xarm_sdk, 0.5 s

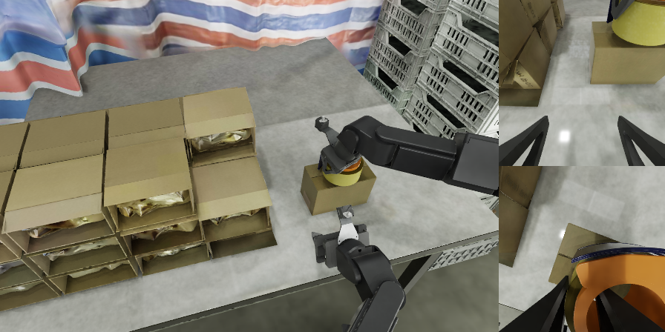R 571 47 162, 30 11 -95, 35 -94 0, 29. L 415 112 111, 85 -1 -53, -1 -100 0, 78. Camera 53 410 800, 66 -18 -73, -27 -96 -1
right.set_servo_cartesian([570.9, 46.6, 161.6, -179.8, -18.6, 20.1])
right.set_gripper_position(250)
left.set_servo_cartesian([414.5, 112.4, 110.8, 179.7, -58.1, -0.3])
left.set_gripper_position(665)

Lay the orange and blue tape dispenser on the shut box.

right.set_servo_cartesian([569.1, 49.0, 148.9, -180.3, -17.9, 20.4])
right.set_gripper_position(0)
left.set_gripper_position(678)
